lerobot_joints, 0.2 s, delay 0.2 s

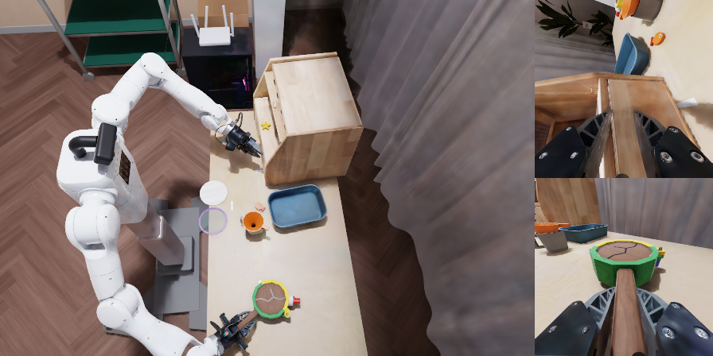R joints -89 -46 101 -49 25 -13 66, 432 -454 34, 74 55 -39, 59 -81 -1, 24. L joints 24 -21 14 -94 14 -9 13, 517 206 139, 72 -59 -37, -33 17 -93, 30. Camera 472 -586 1431, 5 46 -89, 100 -9 1
{"right_j1.pos": -88.7, "right_j2.pos": -45.6, "right_j3.pos": 101.0, "right_j4.pos": -49.0, "right_j5.pos": 25.3, "right_j6.pos": -12.6, "right_j7.pos": 66.5, "right_grip.pos": 28, "left_j1.pos": 24.1, "left_j2.pos": -20.6, "left_j3.pos": 13.6, "left_j4.pos": -93.9, "left_j5.pos": 14.4, "left_j6.pos": -9.0, "left_j7.pos": 13.1, "left_grip.pos": 34}

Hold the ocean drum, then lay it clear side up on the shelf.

{"right_j1.pos": -109.9, "right_j2.pos": -50.1, "right_j3.pos": 109.8, "right_j4.pos": -80.9, "right_j5.pos": 15.1, "right_j6.pos": -19.3, "right_j7.pos": 44.6, "right_grip.pos": 0, "left_j1.pos": 22.4, "left_j2.pos": -14.3, "left_j3.pos": 13.4, "left_j4.pos": -103.3, "left_j5.pos": 15.4, "left_j6.pos": -8.1, "left_j7.pos": 9.8, "left_grip.pos": 91}
